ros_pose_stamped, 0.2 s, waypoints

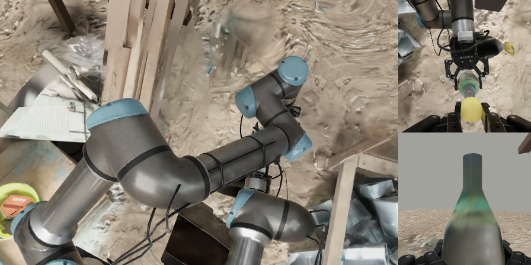R 715 8 237, 97 25 0, 25 -97 0, 75. L 702 3 454, 0 0 -100, -17 98 0, 31. Camera 156 -6 1675, 30 15 -94, 45 -89 0
right_pose: {position: {x: 0.7146, y: 0.0078, z: 0.2368}, orientation: {x: -0.701, y: -0.091, z: -0.702, w: 0.090}}
right_gripper: {position: 0.0750}
left_pose: {position: {x: 0.7018, y: 0.0030, z: 0.4537}, orientation: {x: -0.087, y: 0.996, z: -0.002, w: 0.000}}
left_gripper: {position: 0.0305}

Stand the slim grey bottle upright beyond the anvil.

right_pose: {position: {x: 0.7156, y: 0.0077, z: 0.2388}, orientation: {x: -0.700, y: -0.091, z: -0.702, w: 0.090}}
right_gripper: {position: 0.0353}
left_pose: {position: {x: 0.7036, y: 0.0039, z: 0.4421}, orientation: {x: -0.087, y: 0.996, z: -0.002, w: -0.003}}
left_gripper: {position: 0.0004}
